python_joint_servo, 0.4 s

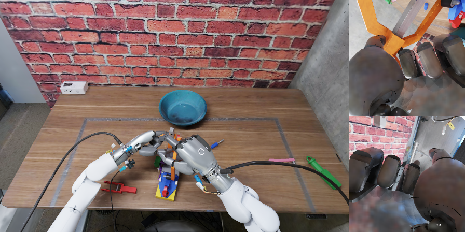R joints -73 -23 -11 -126 -59 28 -15, 405 57 322, 38 87 -31, -60 -3 -80, 26, tips -19 -138 247, -16 -172 247, -3 -137 150, 18 -140 143, 34 -151 127. L joints 50 28 16 -82 -2 -31 -18, 504 29 183, -17 -95 -26, 98 -18 1, 25, tips -45 149 237, -44 183 237, -19 146 142, 0 150 131, 19 159 122. Camera 41 8 890, 66 1 -75, 2 -100 0
right.servo_j([-1.281, -0.398, -0.191, -2.206, -1.035, 0.497, -0.261])
right.gripper.move(0.026)
right.move_thumb(-0.019, -0.138, 0.247)
right.move_index(-0.016, -0.172, 0.247)
right.move_middle(-0.003, -0.137, 0.150)
right.move_ring(0.018, -0.140, 0.143)
right.move_little(0.034, -0.151, 0.127)
left.servo_j([0.879, 0.491, 0.277, -1.429, -0.033, -0.549, -0.310])
left.gripper.move(0.025)
left.move_thumb(-0.045, 0.149, 0.237)
left.move_index(-0.044, 0.183, 0.237)
left.move_middle(-0.019, 0.146, 0.142)
left.move_ring(0.000, 0.150, 0.131)
left.move_little(0.019, 0.159, 0.122)

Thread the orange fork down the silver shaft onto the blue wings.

right.gripper.move(0.028)
right.move_index(-0.016, -0.171, 0.247)
left.servo_j([0.868, 0.480, 0.286, -1.387, -0.023, -0.579, -0.306])
left.gripper.move(0.000)
left.move_thumb(-0.045, 0.148, 0.237)
left.move_index(-0.044, 0.182, 0.237)
